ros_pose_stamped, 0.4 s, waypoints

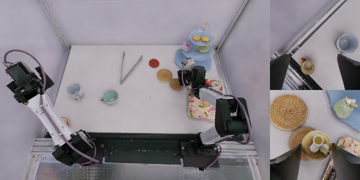R 409 -254 97, 83 20 -52, 30 -94 12, 51. L 198 497 302, 53 57 -63, 73 -69 -1, 86. Camera -178 14 941, 50 3 -86, 3 -100 -2
right_pose: {position: {x: 0.4092, y: -0.2536, z: 0.0968}, orientation: {x: -0.855, y: -0.164, z: -0.492, w: 0.022}}
right_gripper: {position: 0.0514}
left_pose: {position: {x: 0.1980, y: 0.4972, z: 0.3021}, orientation: {x: -0.829, y: -0.356, z: -0.395, w: 0.174}}
left_gripper: {position: 0.0861}

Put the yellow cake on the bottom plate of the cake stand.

right_pose: {position: {x: 0.4876, y: -0.2267, z: 0.1142}, orientation: {x: -0.813, y: 0.087, z: -0.557, w: -0.141}}
right_gripper: {position: 0.0299}
left_pose: {position: {x: 0.1979, y: 0.4974, z: 0.3018}, orientation: {x: -0.829, y: -0.356, z: -0.394, w: 0.174}}
left_gripper: {position: 0.0862}
